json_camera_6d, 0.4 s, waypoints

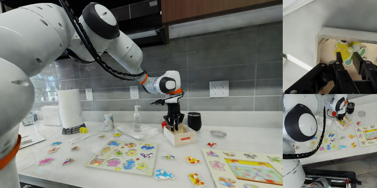R 200 211 693, 5 100 7, 94 -8 32, 22. Camera 352, -7 -99 -11
{"arm": {"position": [0.200, 0.211, 0.693], "rotation": [-0.326, -0.052, 0.944, 0.944, -0.075, 0.322], "gripper": 0.022}}

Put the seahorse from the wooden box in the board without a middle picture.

{"arm": {"position": [0.210, 0.229, 0.703], "rotation": [-0.329, -0.079, 0.941, 0.942, -0.093, 0.321], "gripper": 0.022}}
